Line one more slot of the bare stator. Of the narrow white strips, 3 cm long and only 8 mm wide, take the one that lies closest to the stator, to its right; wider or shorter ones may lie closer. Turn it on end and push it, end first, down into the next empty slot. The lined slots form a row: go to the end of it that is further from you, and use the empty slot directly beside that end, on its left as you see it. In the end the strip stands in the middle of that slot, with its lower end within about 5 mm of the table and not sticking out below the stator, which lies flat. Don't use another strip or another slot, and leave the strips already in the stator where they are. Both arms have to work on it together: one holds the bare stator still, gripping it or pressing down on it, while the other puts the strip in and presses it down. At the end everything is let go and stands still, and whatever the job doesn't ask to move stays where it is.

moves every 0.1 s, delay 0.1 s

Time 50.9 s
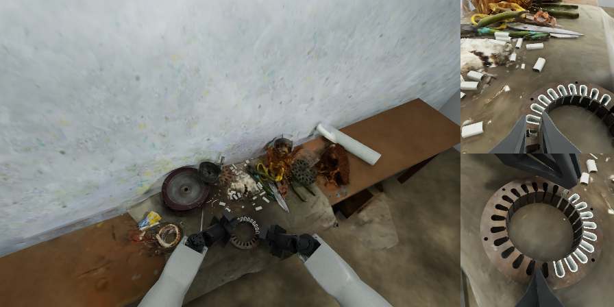C554 R522738316432565533532486594000e594654206 L503732333572542556562499421013e439657210 E500553

R507510495498501497500 L501503502500500501495
R507510495498501497500 L502506501500500500495
R507511495498501497500 L502505501
R507511495498501497500 L501505500
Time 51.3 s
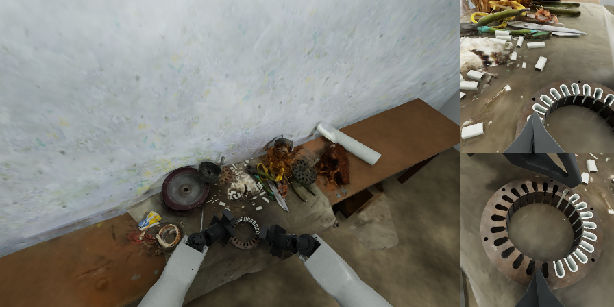C554 R522738316432565533532486594000e594654206 L503734333571542556562500421000e439657211 E500553

R507510495498501497500 L501504500
R507510495498501497500 L501504500
R507510495498501497500 L501504500
R507510495498501497500 L501502499
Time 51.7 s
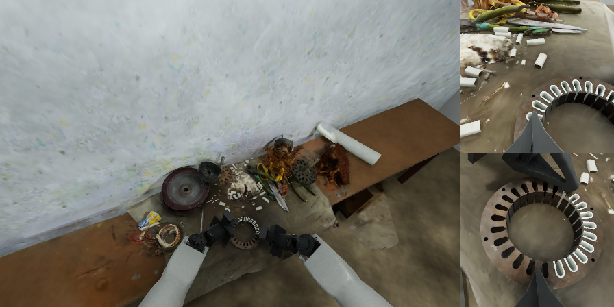C554 R522738316432565533532486594000e594654206 L503735333571542556562500421000e440657212 E500553

R507511495498501497500 L501502499
R507510495498501497500 L501502498
R507510495498501497500 L501502498
R507511495498501497500 L501502498
R507511495498501497500 L501502499
R507511495498501497500 L501502499
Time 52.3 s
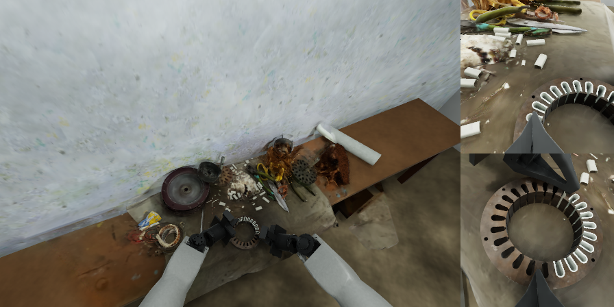C554 R522738316432565533532486594000e594654206 L504735334572542556562500421000e440657212 E500553

R507510495498501497500 L500502499
R507510495498501497500 L500501499
R507511495498501497500 L500501499
R507510495498501497500
R507510495498501497500
R507511495498501497500 L500497499
R507511495498501497500 L500493499
R507506495498501497500 L500487500
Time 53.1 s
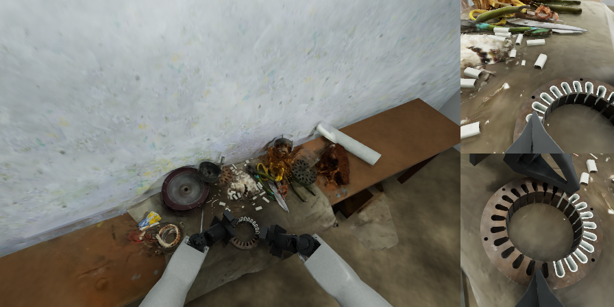C554 R522738316432565533532486594000e594654206 L504735334571542556562499421000e440657212 E500553

R507501495498501497500 L499483500
R507494495498501497506 L495479500501500500508
R506486495499501499506 L491478498501500500508
R509480494499500499515 L487477494501500500519
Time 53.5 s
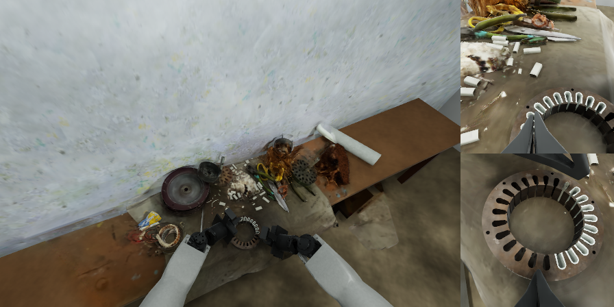C554 R524737314435568533533487593000e595653204 L505729333572543555561499421003e439657209 E500553

R510474494500500500515 L484477491500499500515
R514476494500500500528 L482477489500499500524
R517481491499500500522 L482478488501500500518
R514487490499500499522 L485482490501500500518
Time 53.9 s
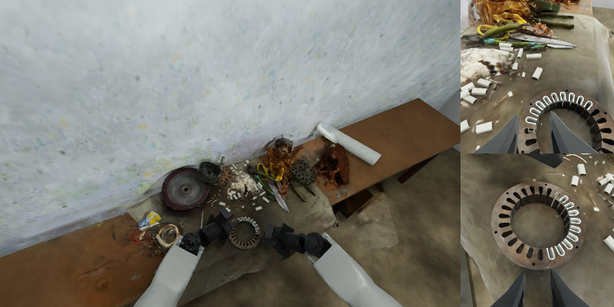C554 R528728313434568533533487593027e601651200 L500721329571543556562499421032e433656202 E500553

R511489492499500499512 L487486493501500500509
R506495495499500500506 L493491497
R502498497 L496495500
L497497502
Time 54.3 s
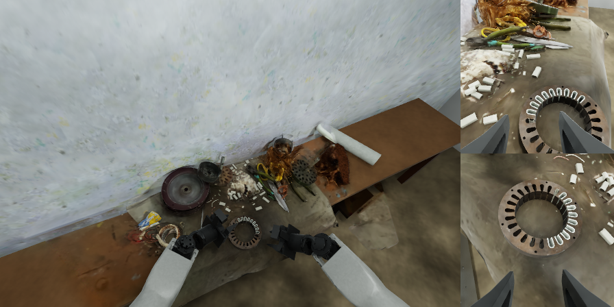C554 R531724311435568533533487593043e604649198 L497717326571543555562499421044e430655198 E500553

L497497502
L497496502
L497497502
L498498501
hold
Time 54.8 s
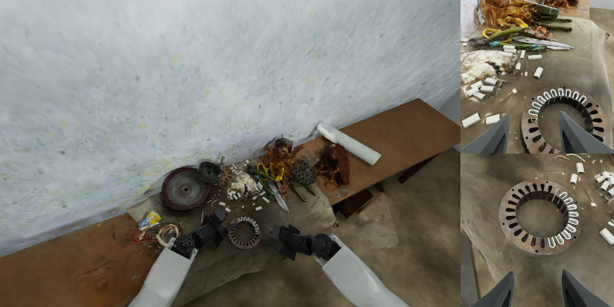C554 R531724310435568533534488593043e604649198 L496717327571543556562500421044e429655199 E500553

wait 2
R497503502500500500495 L502505503
R494506503500500500495 L505509505
R489508507500500500492 L509516509500500500495
R483511509500500500492 L514519512500500500495
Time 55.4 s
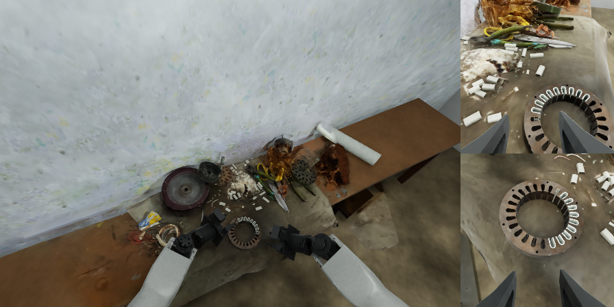C554 R531725311435569532533488593038e604650198 L496719328571543556562500421043e430655200 E500553

R482513511501500500492 L516521512500500500492
R483512511501500500492 L514518512500500500492
R487511510501500500492 L510515510500500500492
R492505507501500501492 L506507507500500500492
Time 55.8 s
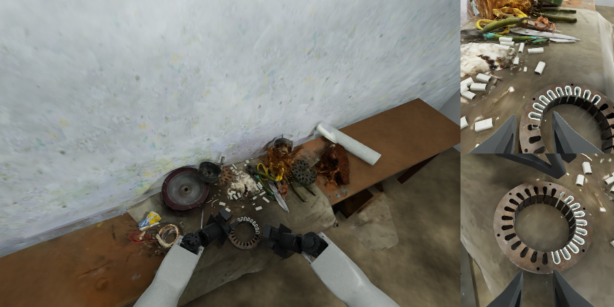C554 R525730313435569532533488594025e598652202 L501727331571543555562499421031e435656206 E500553

R495506505501500501492 L505506504500500500492
R496509503500500500492 L504509502500500500495
R497511503500500500492 L505510502
R495508503501500500494 L505508502
